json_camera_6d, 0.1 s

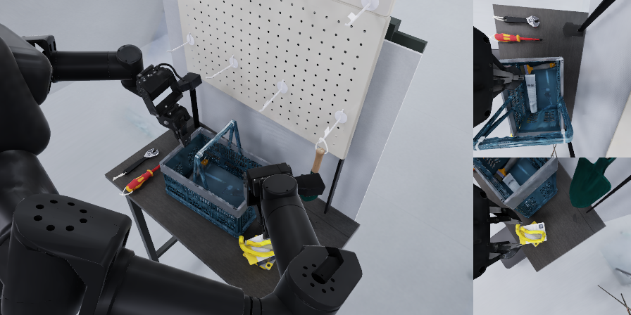R 72 173 948, 3 65 76, 22 74 -64, 45. L -154 -48 1123, 26 69 68, 76 28 -58, 0. Camera 1013, 0 -66 -75
{"right": {"position": [0.072, 0.173, 0.948], "rotation": [0.975, -0.186, 0.123, 0.222, 0.738, -0.637], "gripper": 0.045}, "left": {"position": [-0.154, -0.048, 1.123], "rotation": [0.592, -0.667, 0.452, 0.763, 0.284, -0.581], "gripper": 0.000}}

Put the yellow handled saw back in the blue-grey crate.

{"right": {"position": [0.077, 0.184, 0.952], "rotation": [0.966, -0.218, 0.140, 0.256, 0.729, -0.635], "gripper": 0.045}, "left": {"position": [-0.154, -0.048, 1.123], "rotation": [0.592, -0.667, 0.451, 0.763, 0.285, -0.580], "gripper": 0.000}}
